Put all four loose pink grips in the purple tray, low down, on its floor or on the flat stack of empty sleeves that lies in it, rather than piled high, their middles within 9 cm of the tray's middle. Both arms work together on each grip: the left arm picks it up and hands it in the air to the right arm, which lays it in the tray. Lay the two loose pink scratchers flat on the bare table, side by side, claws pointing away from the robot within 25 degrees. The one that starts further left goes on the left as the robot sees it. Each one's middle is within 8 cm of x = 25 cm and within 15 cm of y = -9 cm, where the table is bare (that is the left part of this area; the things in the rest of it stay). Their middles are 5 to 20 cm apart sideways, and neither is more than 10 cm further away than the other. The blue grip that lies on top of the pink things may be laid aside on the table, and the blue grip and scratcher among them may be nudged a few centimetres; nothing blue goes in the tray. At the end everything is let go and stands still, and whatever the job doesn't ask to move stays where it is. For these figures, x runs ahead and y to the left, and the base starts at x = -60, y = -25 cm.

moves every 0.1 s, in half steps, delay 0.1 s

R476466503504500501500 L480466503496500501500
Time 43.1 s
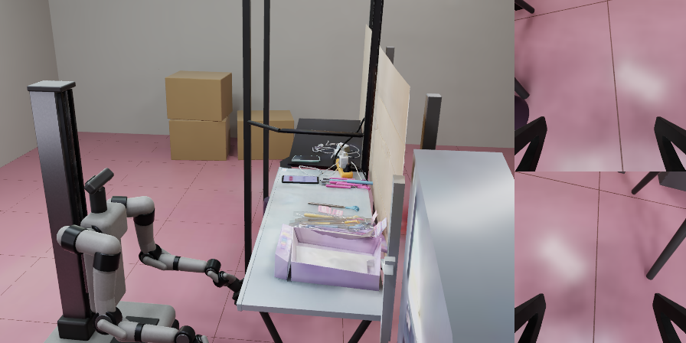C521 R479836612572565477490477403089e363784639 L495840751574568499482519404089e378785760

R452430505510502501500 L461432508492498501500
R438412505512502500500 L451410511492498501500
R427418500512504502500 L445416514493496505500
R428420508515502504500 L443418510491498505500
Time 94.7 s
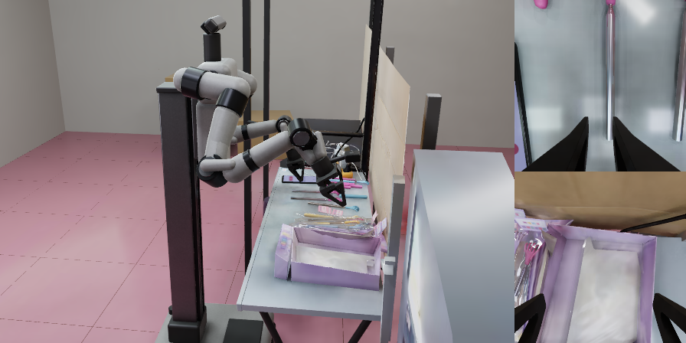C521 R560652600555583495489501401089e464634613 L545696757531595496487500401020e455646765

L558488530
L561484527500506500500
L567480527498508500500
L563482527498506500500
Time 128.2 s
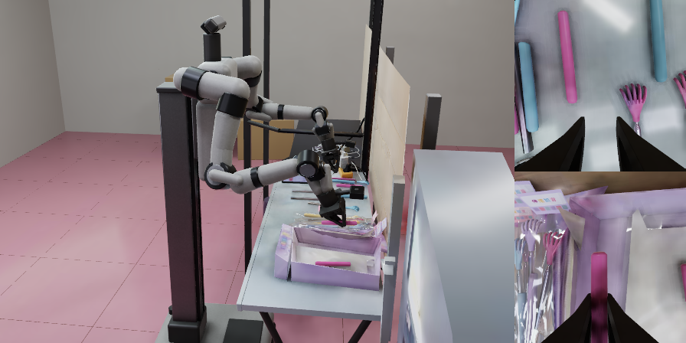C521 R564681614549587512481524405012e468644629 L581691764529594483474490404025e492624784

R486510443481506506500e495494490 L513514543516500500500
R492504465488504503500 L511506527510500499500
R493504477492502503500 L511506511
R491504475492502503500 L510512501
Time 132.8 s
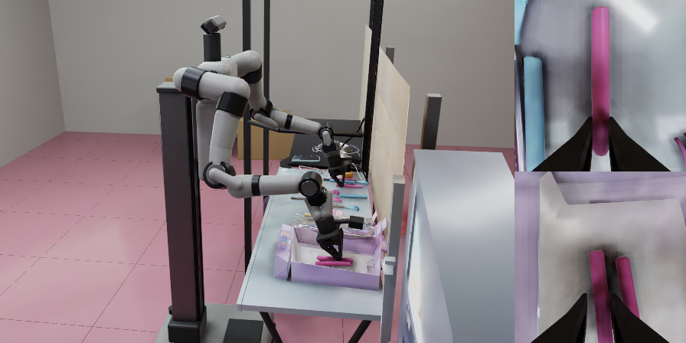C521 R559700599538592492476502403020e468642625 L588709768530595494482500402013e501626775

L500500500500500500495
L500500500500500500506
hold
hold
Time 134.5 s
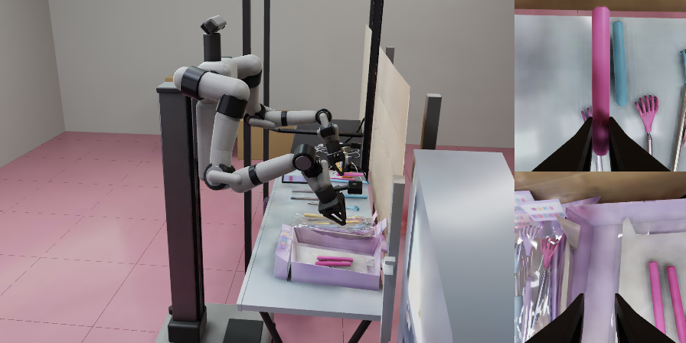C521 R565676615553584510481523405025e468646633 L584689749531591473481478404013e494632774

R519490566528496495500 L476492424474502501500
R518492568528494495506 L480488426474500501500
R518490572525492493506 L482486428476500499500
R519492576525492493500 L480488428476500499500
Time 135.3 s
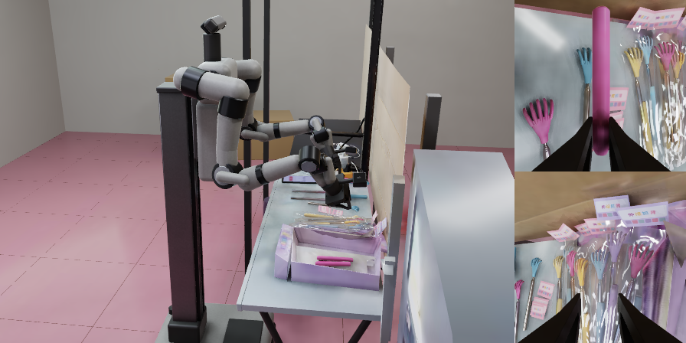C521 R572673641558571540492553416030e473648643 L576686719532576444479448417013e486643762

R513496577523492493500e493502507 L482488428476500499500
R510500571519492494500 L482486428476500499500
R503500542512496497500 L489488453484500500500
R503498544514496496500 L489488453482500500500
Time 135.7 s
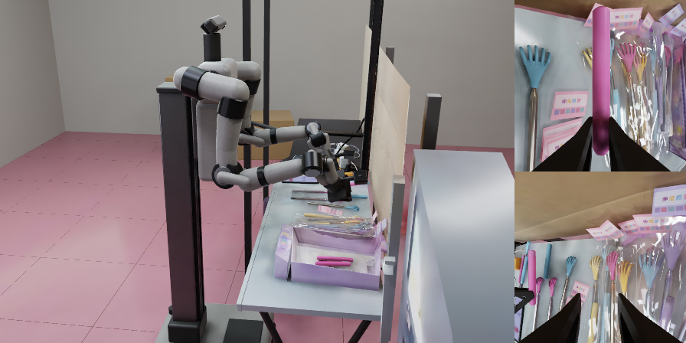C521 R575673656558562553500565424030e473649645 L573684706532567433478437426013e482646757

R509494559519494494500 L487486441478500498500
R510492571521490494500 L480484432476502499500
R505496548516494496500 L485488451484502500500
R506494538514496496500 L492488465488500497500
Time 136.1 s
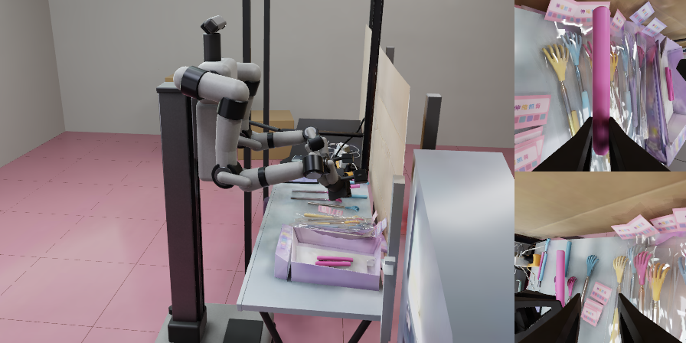C521 R576673666557554562506572431030e472649647 L570683695531559425478428434013e480648753

R506494538514496496500e497496488 L494488466486500498500
R504494538512496497500e496496484 L491492469488500499500
R500500520506498499500 L493494477492500501500e490506479
R504496514 L494494479492500501500e492506481
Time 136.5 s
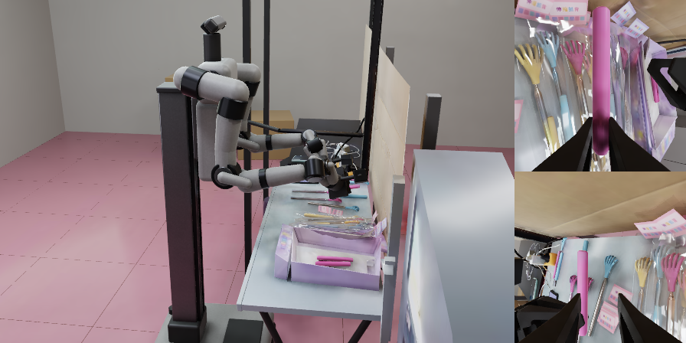C521 R577673673557547567509578438030e472649646 L569681689532552421477423440013e478649751

R504494518506498499500 L496492482492500499500
R504492518506498497500 L496496486
R506492515506498497500e501496490 L496496484496500498500
R504490520506498497500e501496488 L496494484494500501500
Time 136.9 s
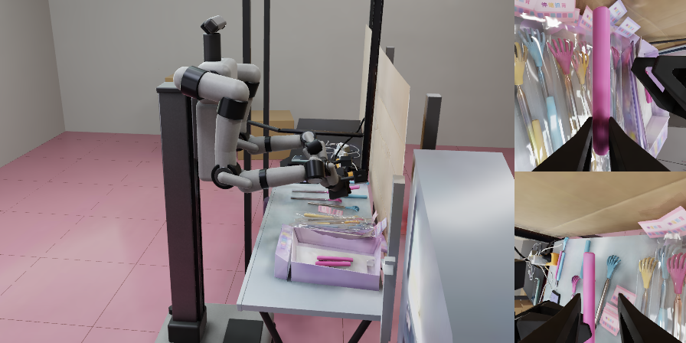C521 R578673676556546569510579440030e472649646 L568681686532549419477421443013e477649749

R501494510 L497496488
R502496502 L497496494
R502496502 L498496496
R502494502
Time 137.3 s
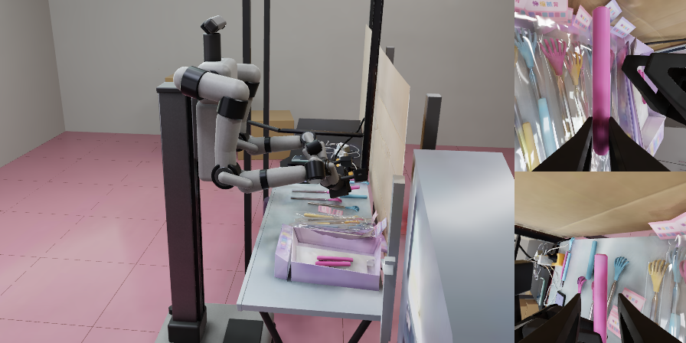C521 R578673678556544570511580441030e472649645 L568680684532548418477420445013e477650748

R500494500
R500494500
R500494500
hold
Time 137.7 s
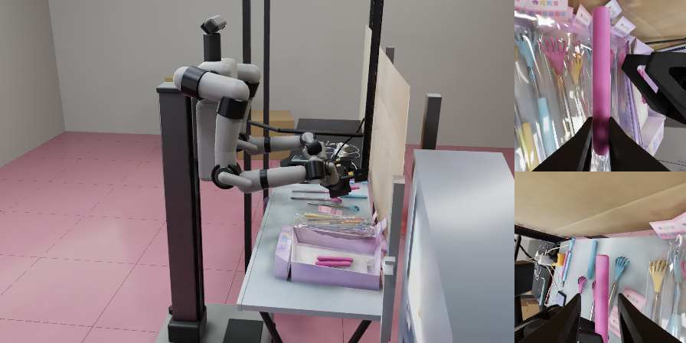C521 R578673678556544570511580442030e472648645 L567680684532548418477420445013e477650748

hold
R503506510
R506514519
R507516523
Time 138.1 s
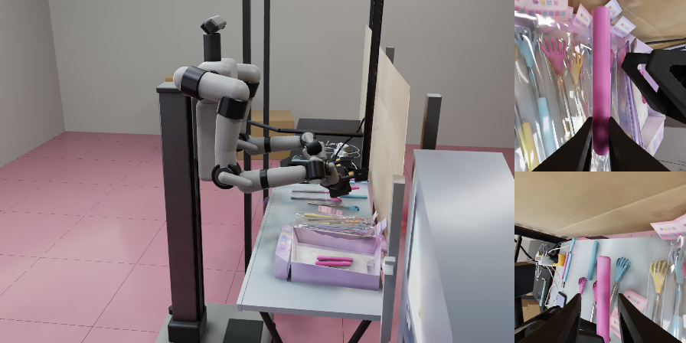C521 R578673679556543570511581442030e472648645 L567680684532548418477420445013e477650748

R506516515
R506510513
R506508513502500500500
R506510513
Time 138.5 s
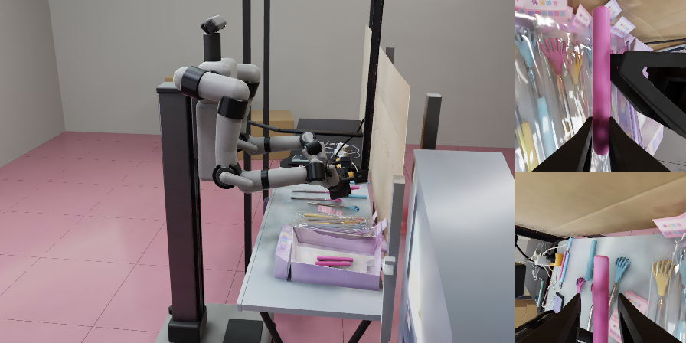C521 R579676682556544570510580442030e472648646 L567680684532547418477420445013e477650748

R506510513
R506508513
R505504509
R503502506
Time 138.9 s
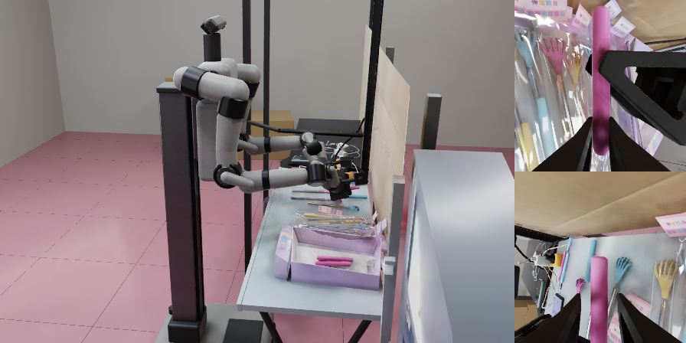C521 R580678684556543570510581442030e473648646 L567680684532547418477420445013e477650748

hold
R502500502500500500495
R500500502500500500495
R500500502500500500492
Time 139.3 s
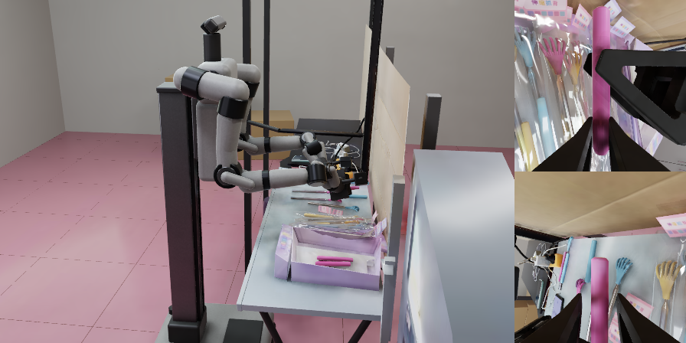C521 R580678685556543570510581442027e473648646 L567680684532547418477420445013e477650748

R500500500500500500492
R500500502500500500492
R500500500500500500492
R500500500500500500493
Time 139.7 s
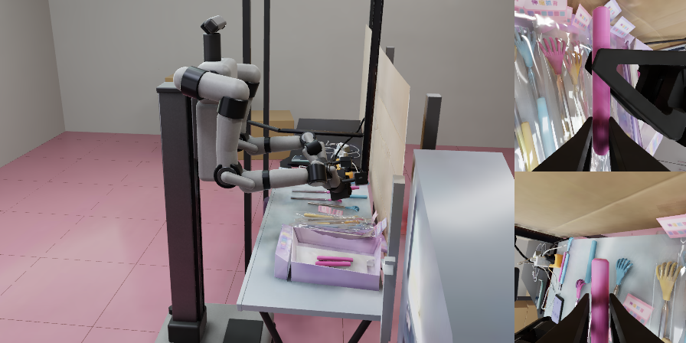C521 R580678685556543570510581442015e473648647 L567680684532547418477420445013e477650748

R498498502500500500494
R498498502500500500495
R500498500500500500495
R500498500500500500506
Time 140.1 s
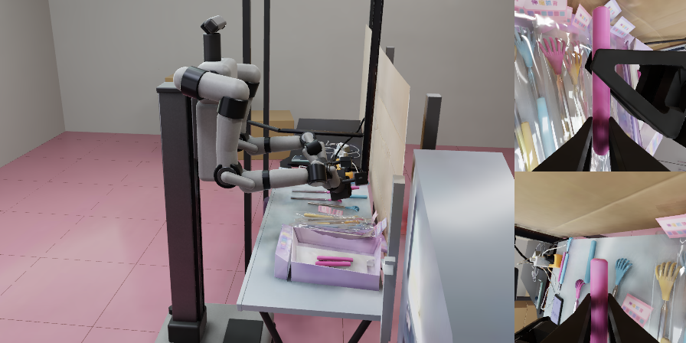C521 R580678685556544570510581442013e473648647 L567680684532547418477420445013e477650748

hold
hold
hold
L500500500500500500514
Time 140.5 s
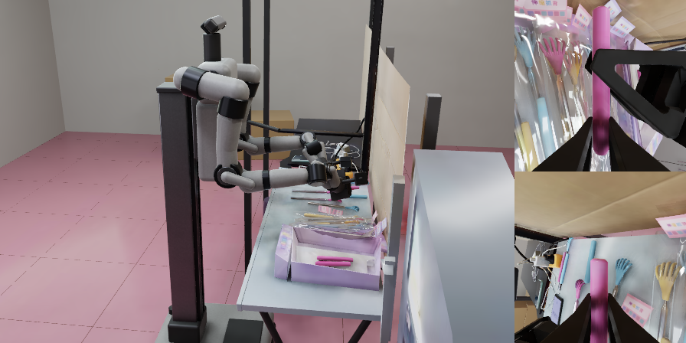C521 R580678685556544570510581442013e473648647 L567680684532547418477420445013e477650748

L500500500500500500511
L500500502500500500506
hold
hold
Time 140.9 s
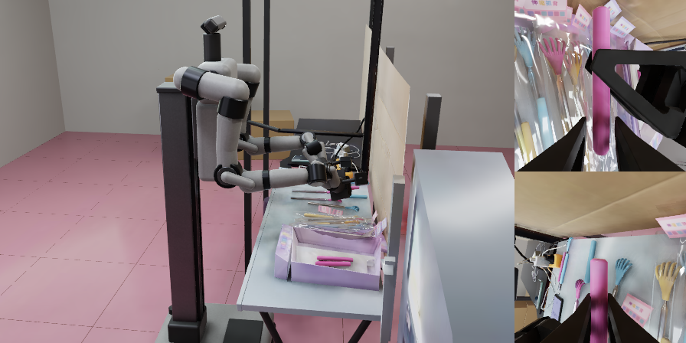C521 R580678685556544570510581442013e473648647 L567680684532547418477420445023e477650748

hold
R496498484496502502500 L501484526
R494498468492502503500 L500468552
R495496470494502503500 L500470550
R492498451490506503500 L496490555508500499500
R489496439487506506500 L495500565514500500500
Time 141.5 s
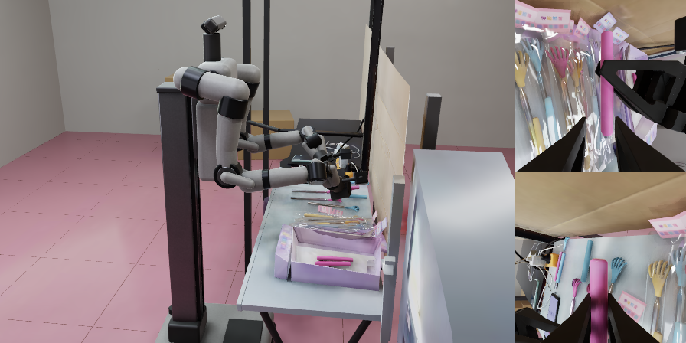C521 R580677681556547568509578439013e473648646 L568674691533546417476419446023e477649750

R492498445487506506500 L499504563514498502500
R491500451488506503500 L498506557516500502500
R488496447488506503500 L499510564520502502500e505484548
R487500437487506506500 L505512578524500501500e506480556
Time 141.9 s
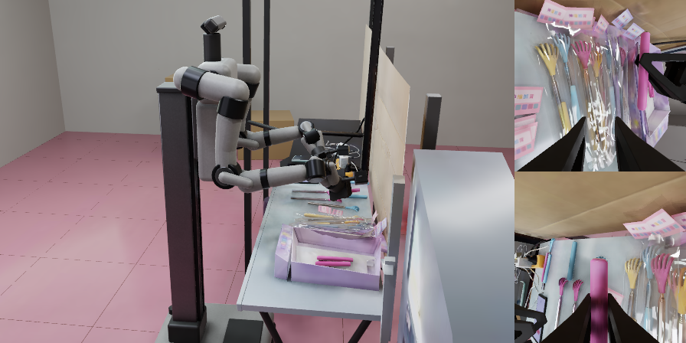C521 R578676672558554562505573432013e472648644 L567676703532553422478424439023e476648755

R488500443487506506500 L505512578524500499500
R488498445487506506500 L503512578522500500500
R490496443486506504500 L500514576522500502500
R487498441486506504500 L502512574520500502500
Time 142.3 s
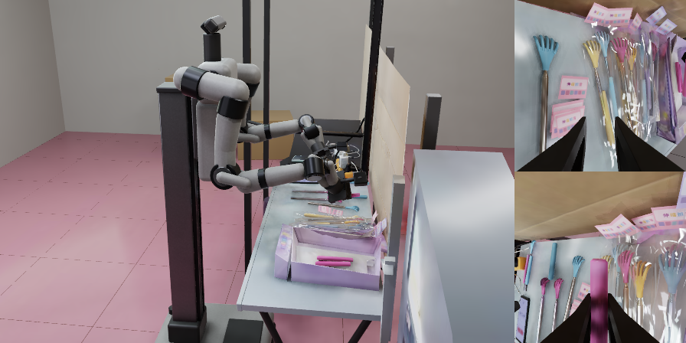C521 R576676661558561554500566425013e471648643 L568678718533564431478434428023e477645765

R487496441487506506500 L503512578522500502500
R490496443487506506500e504498498 L501512578522500502500e504466556
R490496443486504504500 L503512578522500502500e505462560
R491492441486506504500 L503512582522500502500
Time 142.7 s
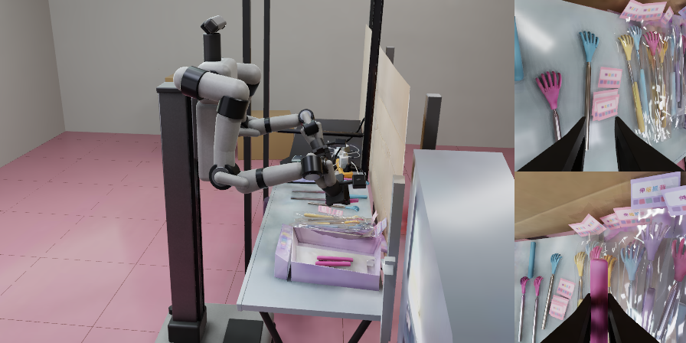C521 R573676650557568546495559420013e471648641 L568681732532573440478444420023e477640773

R491494441484506504500 L505510580522500502500
R491496439482508504500 L507510580522500500500
R489500437483508506500 L507510582522498500500
R489500437483508506500 L505510582522498502500
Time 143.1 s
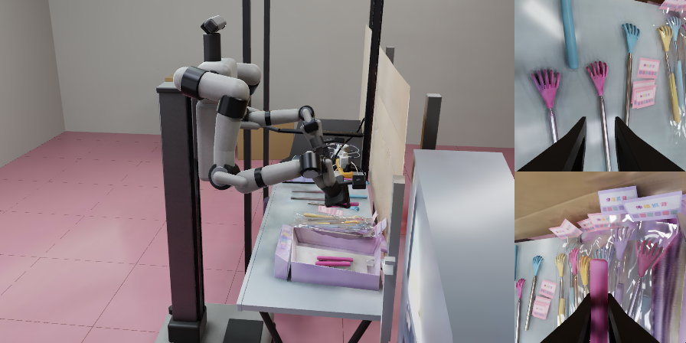C521 R571676641557573538490552415013e471647639 L568683746531581451479455413023e478634782

R489502439481506506500e503496494 L505510580522500502500e505456542
R487502439481504506500e503496492 L507508580522500500500e505454542
R490500443485504506500 L505508580522500500500
R490502447483504506500 L502510574520500502500
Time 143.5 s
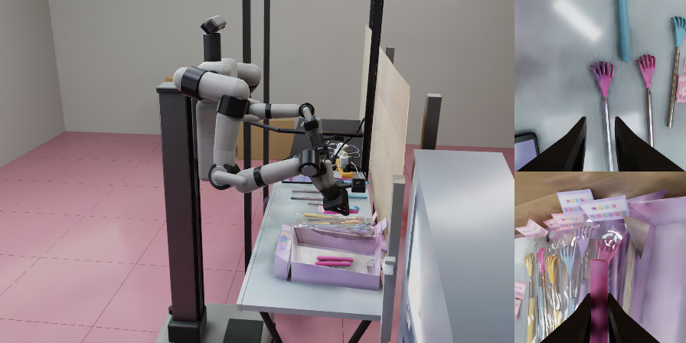C521 R569677630554579527485541410013e471647637 L570686762532588463480469407023e478627789

R488506443481504506500 L501512578520500502500
R486508445481504508500 L503510578520500502500
R486510445481506508500 L503508578522500502500
R488512447481506508500 L503508578522500502500
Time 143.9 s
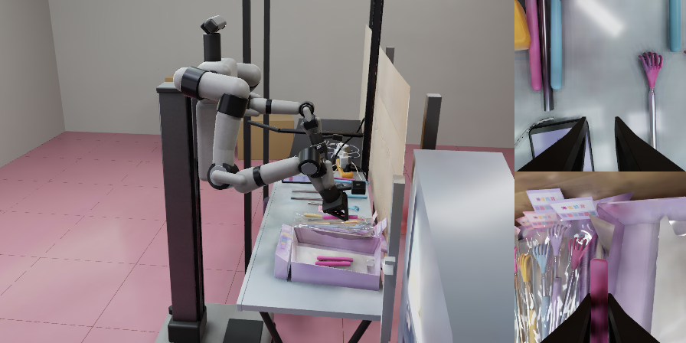C521 R567679622551584517483530406013e470645633 L570689777531592476481481404023e479621793

R489514451481504508500 L504508576522500500500
R489514451481504506500 L507514568520500500500
R491510457483504506500e500498496 L508518551516500500500
R490512463485504506500e500500500 L507514542512500501500
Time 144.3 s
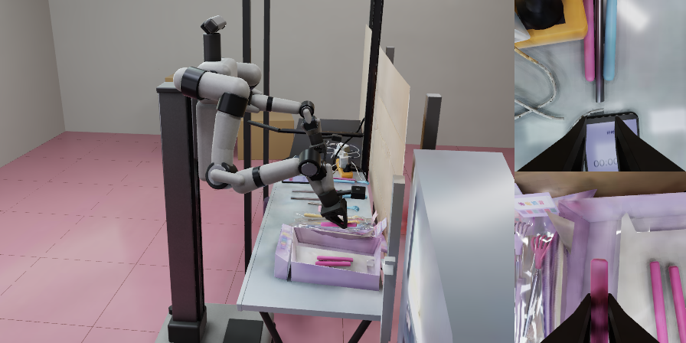C521 R565681612547588504479516404013e469644630 L570692790530595489481494402023e480617795

R494506481492502505500 L507506531508500499500
R494506483492500505500 L510508517
R493508477491502505500 L509512505
R493506475490502503500 L508512499
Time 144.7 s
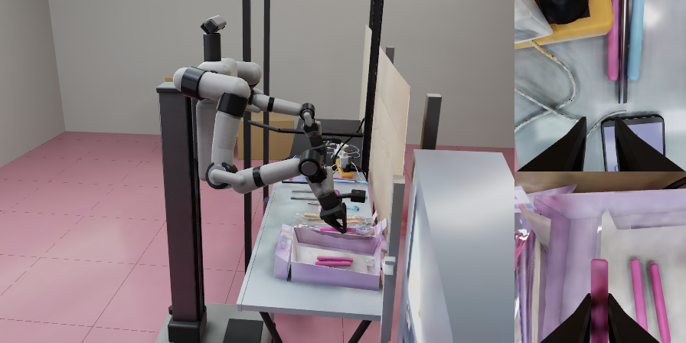C521 R563683608545589499477510403013e469644629 L571695795530595493481499402023e482616795

R496504478490502503500 L508512497
R496504480490502503500 L508512497
R496504480492502503500 L508510499
R496504478492502503500 L510508497
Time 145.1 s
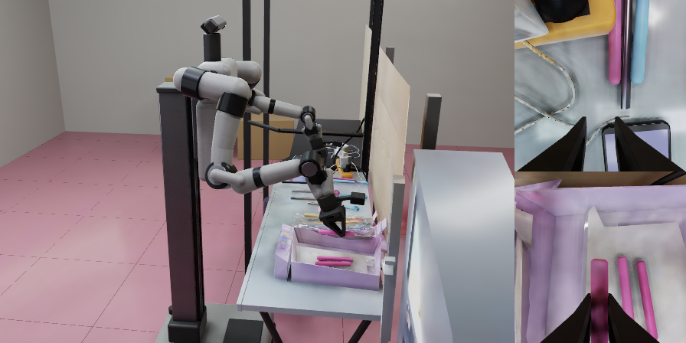C521 R562684606543590495477505403013e469644629 L572699795530595493481499402023e483617794

R496502482494502503500e503502506 L508506499
R499500488e503502508 L504502500
hold
R502494498 L502498502
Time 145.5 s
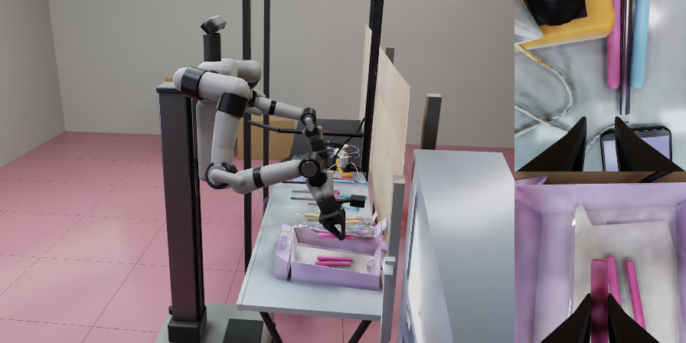C521 R562686603541591491476502403013e469644629 L573700794530595493481499402023e484618793

R502494496 L502498502
R502496496
R500496498
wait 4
R500514500 L504506500
R500528502500500504500 L506514499
